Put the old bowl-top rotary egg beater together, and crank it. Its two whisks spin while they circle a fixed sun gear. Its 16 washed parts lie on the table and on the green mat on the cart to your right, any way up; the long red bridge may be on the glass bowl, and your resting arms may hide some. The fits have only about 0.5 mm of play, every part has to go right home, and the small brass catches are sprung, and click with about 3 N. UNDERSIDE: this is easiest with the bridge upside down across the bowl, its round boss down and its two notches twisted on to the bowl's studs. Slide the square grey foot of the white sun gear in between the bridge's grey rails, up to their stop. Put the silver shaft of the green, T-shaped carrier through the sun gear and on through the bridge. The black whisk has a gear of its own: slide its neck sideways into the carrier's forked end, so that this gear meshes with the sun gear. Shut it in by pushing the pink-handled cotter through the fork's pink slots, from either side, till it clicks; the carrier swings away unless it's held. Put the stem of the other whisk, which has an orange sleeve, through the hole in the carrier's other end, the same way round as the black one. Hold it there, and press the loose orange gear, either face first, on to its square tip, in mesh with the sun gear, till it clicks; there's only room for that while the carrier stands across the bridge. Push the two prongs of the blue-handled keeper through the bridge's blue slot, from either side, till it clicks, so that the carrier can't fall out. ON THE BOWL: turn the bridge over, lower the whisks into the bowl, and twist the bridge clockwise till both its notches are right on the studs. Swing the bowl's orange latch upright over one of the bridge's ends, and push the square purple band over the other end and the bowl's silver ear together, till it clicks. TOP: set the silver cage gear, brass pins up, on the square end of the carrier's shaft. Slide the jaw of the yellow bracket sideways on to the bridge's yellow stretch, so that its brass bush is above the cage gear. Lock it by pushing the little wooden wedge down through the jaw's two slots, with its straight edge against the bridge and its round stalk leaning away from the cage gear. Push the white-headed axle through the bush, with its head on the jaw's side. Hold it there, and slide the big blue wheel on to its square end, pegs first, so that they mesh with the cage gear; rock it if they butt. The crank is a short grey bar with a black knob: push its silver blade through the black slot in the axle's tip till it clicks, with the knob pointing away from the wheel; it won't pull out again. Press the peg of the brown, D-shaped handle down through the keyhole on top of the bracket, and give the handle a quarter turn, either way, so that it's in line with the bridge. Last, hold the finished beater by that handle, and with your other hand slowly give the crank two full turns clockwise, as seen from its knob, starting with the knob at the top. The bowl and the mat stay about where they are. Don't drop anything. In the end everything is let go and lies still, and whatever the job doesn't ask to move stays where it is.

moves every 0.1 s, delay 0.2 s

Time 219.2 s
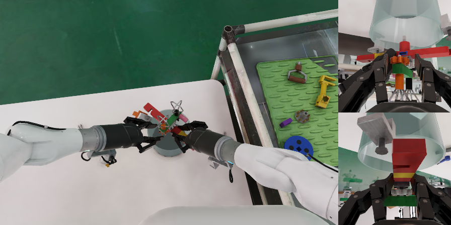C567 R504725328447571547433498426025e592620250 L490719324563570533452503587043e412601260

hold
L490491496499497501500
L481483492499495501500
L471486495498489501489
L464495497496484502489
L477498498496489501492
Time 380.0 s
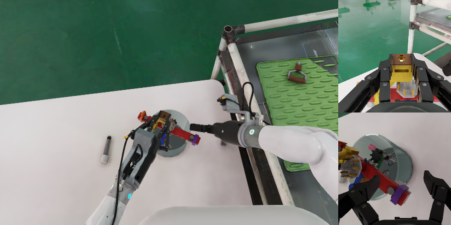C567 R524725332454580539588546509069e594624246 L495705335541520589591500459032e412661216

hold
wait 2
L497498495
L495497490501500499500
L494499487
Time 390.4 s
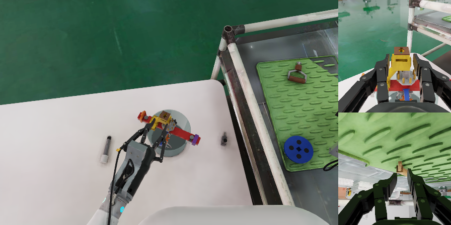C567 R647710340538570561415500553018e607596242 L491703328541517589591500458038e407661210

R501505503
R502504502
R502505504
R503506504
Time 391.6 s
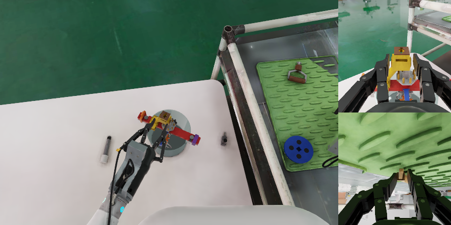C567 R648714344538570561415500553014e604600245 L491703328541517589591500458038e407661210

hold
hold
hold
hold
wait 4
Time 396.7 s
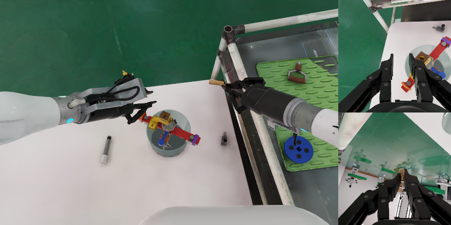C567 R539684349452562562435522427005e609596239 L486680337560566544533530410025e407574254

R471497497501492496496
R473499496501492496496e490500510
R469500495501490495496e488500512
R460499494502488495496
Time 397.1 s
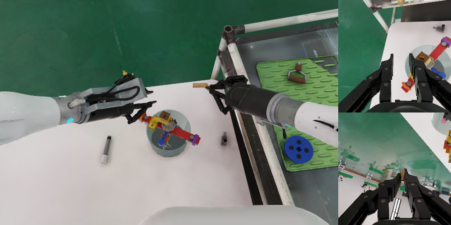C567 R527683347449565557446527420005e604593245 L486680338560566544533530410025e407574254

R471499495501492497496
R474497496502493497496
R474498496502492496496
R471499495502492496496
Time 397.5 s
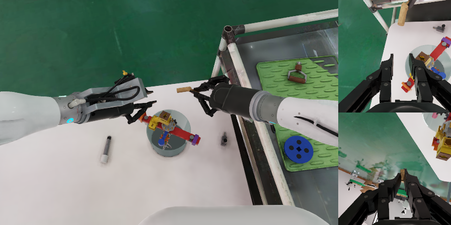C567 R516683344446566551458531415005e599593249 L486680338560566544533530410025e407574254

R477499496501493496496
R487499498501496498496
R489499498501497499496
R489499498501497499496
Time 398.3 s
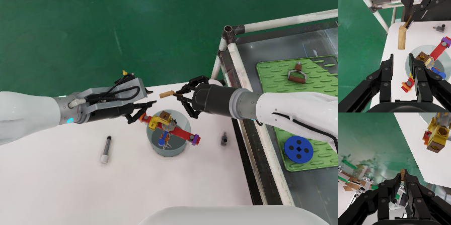C567 R503683342444569546472536411005e592591254 L486680338560566544533530410025e407574254

R492500499
R492501497500498499496
R495500499
R498499500
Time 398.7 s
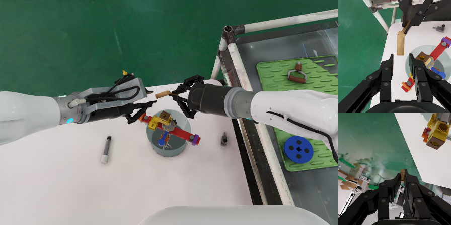C567 R500682341443569545475537411005e591591255 L486680338560566544533530410025e407574254

R499498501
R499498501
R499499500
R499499501
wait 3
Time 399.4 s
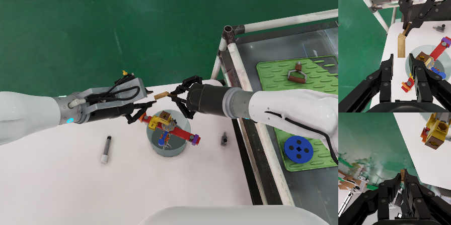C567 R500682341443569544476538411005e590591255 L486680338560566544533530410025e407574254

hold
L505500502499500500500
L510499504
L511503503
L508508502
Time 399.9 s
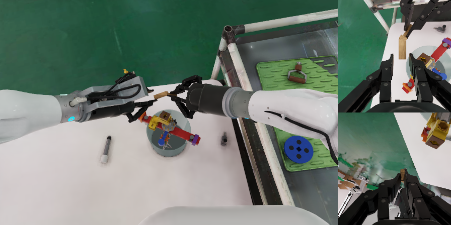C567 R499682341443569544477538411005e590590256 L487680339560566544533530410024e408574255

L506508502
L504503502
L503503502
L503504502
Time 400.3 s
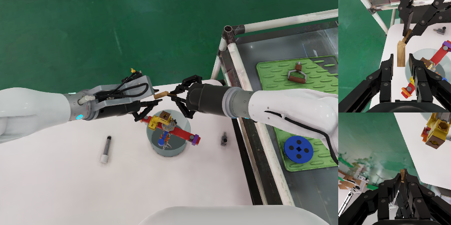C567 R499682341443569544477538411005e590590256 L490682340560567544533529410024e411575257

L505506502
L505505503
L503503501
hold
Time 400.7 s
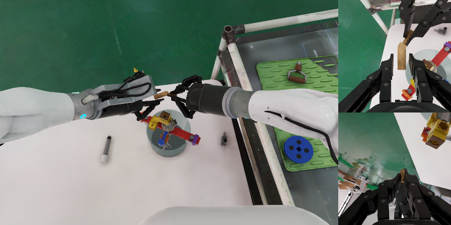C567 R499682341443569544477538411005e590590256 L492684341560567544533529410024e413577258

L500500500500500501475
L500500500500500501475
L500500500500500500486
L499499500500500500488
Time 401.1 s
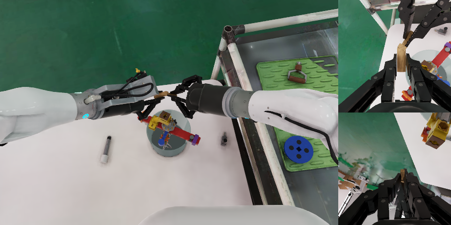C567 R499682341443569544477538411005e590591256 L492684341560567544533529410014e413577258

L499499500500500500488
L500499500500500500488
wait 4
R500500500500500500514
R500500500500500500513
R500500500500500500511
hold
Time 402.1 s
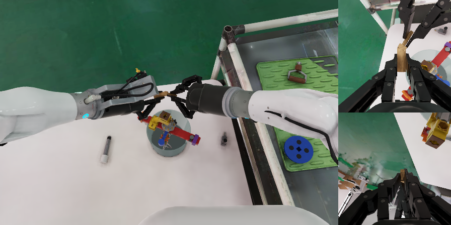C567 R499682341443569544477538411010e590591256 L492684341560567544533529410013e413577258

hold
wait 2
R504495497
R508491494
R511488493
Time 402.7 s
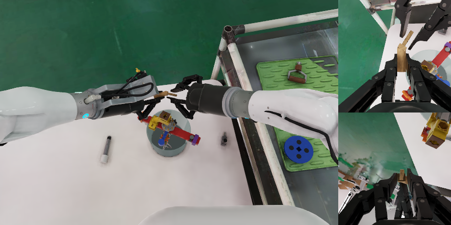C567 R499682341443569544477538410017e590590255 L492684341560567544533529410013e413577258

R513489493
R512488493
R513488493
R508493496
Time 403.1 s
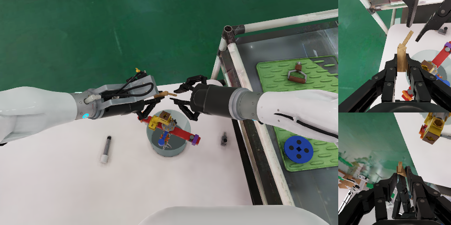C567 R502677338443569544477538410017e594587253 L492684341560567544533529410013e413577258

R505499499
R502501500
R502501500
R502501499
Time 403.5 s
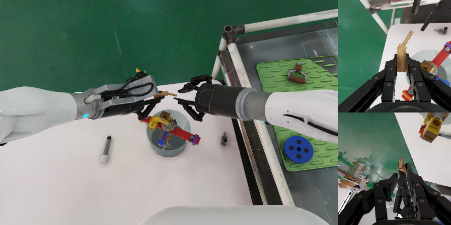C567 R504675337443569544477538411017e596585251 L492684341560567544533529410013e413577258

hold
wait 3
L494499500504506504490
L488498500508511508490
L483498502511513509490
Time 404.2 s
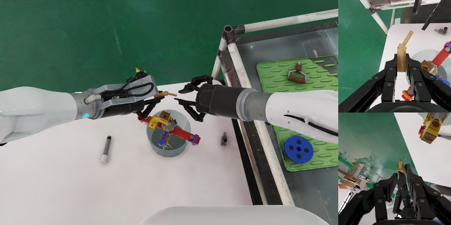C567 R505675336443569544477538411017e596585251 L492684341560567543529531410013e413577258

L483498501511513508490
R500514504502499496540 L483499501511512507490
R501529508504499493540 L486501500512512506490
R499537507506497492540 L487503499511510505490
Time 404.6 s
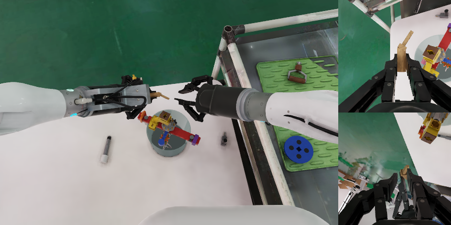C567 R505676337444569545477539411022e596585251 L486683341560568542510546412013e411577257

R499538505506496492523 L488504498509508504490
R500535504505496492512 L491503499508507503490
R499535500506494493500 L491504499508507504490
R500536498507493494500 L491505498509508504490e491507496
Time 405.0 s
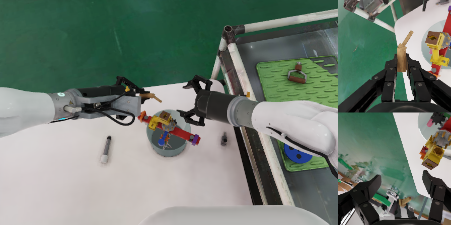C567 R507689340450572549484548414067e591587255 L482683341561566544494559420013e405580254

R502538495506493495500 L492505498509507503490
R500534488507491496500e500522501 L491507497508506503490
R500532482508490497500 L491506498510507504490
R501528481506491498500 L492505499509506503490
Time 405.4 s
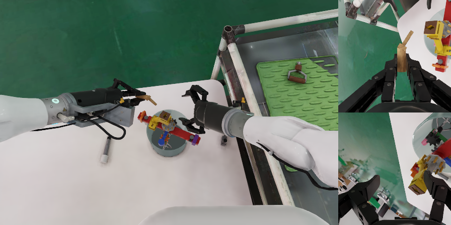C567 R508703340451571551496557418069e587593257 L479684340562564546482569430013e400583252

R501522476504490499500e514522491 L492507498509506503490
R500516472505488500500e510513493 L493507498510507504490e490511494
R501514474504489500500 L493507498508505504490e493508496
R497512470503486499500 L495507498508504504490
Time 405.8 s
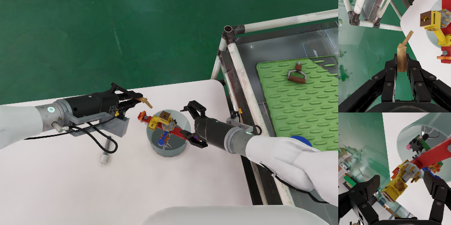C567 R508713331446567550508564423069e590600256 L476685340564560548470577443013e395588249

R490506469502485501500 L494509498511506505490
R494506473502487499500e500502500 L494508498509505503490
R493503473501487500500e499501501 L494509498509505504490
R493503468500485501500 L496509499513506506490e491517492
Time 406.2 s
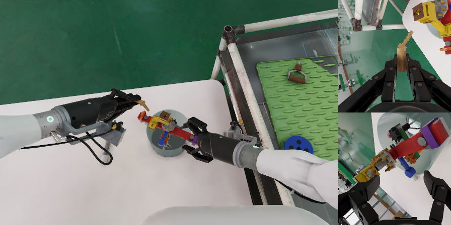C567 R508717319438566541522566428069e589601256 L475687339564557551461582457013e391593247

R496505475500488499500 L496508499509504504490
R493502478499489500500 L496510498507503503490
R493501474499488500500 L498509499513506506490
R496501482500491500500e501504499 L497515496514506508490
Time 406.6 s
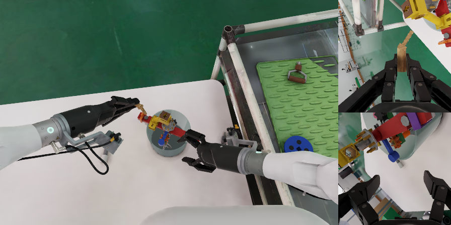C567 R506719309431566530533566432069e588601257 L474690339565554554453584473013e388599243

R496500494500497500500e504504497 L498515496514505508490
R499500502 L500514498515505508490
L501516496514505509490
L502517496513504509490
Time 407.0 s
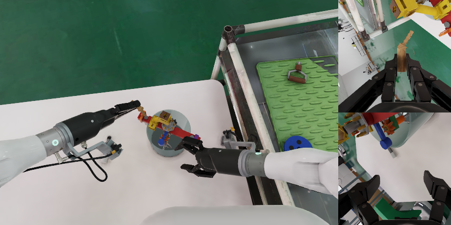C567 R505719303429566523540565435069e587601257 L474693338564549559442581496013e385610238

L504516496514504509490
L506518496513505510490
L508519495512505511490e506527489
L514517496512505511490
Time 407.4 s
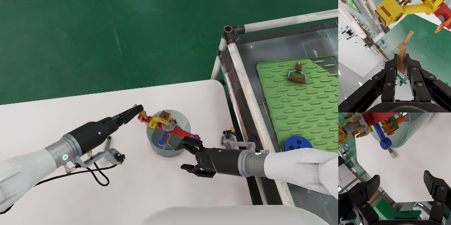C567 R505719303429566524540565435069e587602257 L476699337562545564431571517013e385623232

Re505503497 L515518495509504509490
Re505503497 L513516496507504507490
L507514498504502504490
L502513499
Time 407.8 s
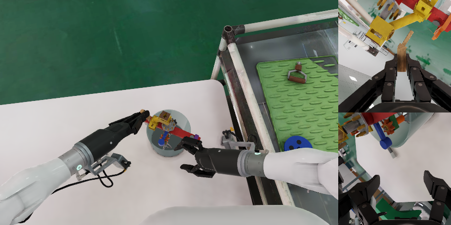C567 R505719303429566524540565435069e588602257 L482705336560543567423555534013e388633228

L500512499
L500510499
L501509499e503501503
L501509498e503501503
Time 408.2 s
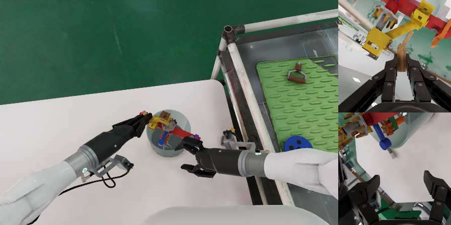C567 R505719303429566524540565435069e589602256 L482709336560543567423553534013e390637227

L501509499
L500504501
L501503500
L500502499
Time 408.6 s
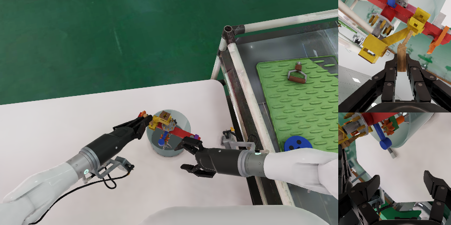C567 R505719303429566524540565436069e589602256 L482712336560543567423553534013e391638228

L500502499
L500502499
L500502499
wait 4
L500502499
L501504499
L501506499500501500490
L500505500
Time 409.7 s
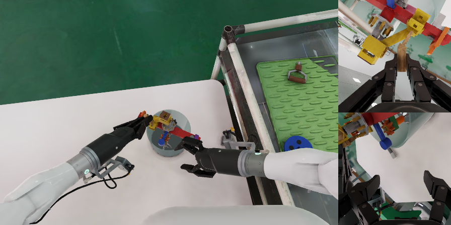C567 R505719303429566524540565435069e589602256 L482713335560543567423553535013e392638228

L500503501
L501500502
L500501501
L499502501
